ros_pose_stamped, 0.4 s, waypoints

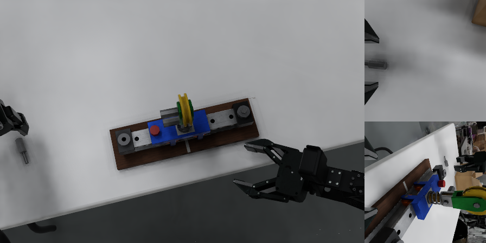R 325 -74 44, 44 79 -42, 87 -49 0, 69. L 464 367 59, 0 1 -100, 31 -95 -1, 57. Camera 212 70 825, 27 -5 -96, -19 -98 0
right_pose: {position: {x: 0.3251, y: -0.0738, z: 0.0443}, orientation: {x: -0.728, y: -0.427, z: -0.463, w: 0.271}}
right_gripper: {position: 0.0685}
left_pose: {position: {x: 0.4644, y: 0.3672, z: 0.0589}, orientation: {x: -0.988, y: -0.157, z: -0.003, w: 0.005}}
left_gripper: {position: 0.0573}

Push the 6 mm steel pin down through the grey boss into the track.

right_pose: {position: {x: 0.3253, y: -0.0737, z: 0.0446}, orientation: {x: -0.728, y: -0.427, z: -0.463, w: 0.270}}
right_gripper: {position: 0.0688}
left_pose: {position: {x: 0.4607, y: 0.3617, z: 0.0589}, orientation: {x: -0.992, y: -0.121, z: -0.027, w: 0.005}}
left_gripper: {position: 0.0571}
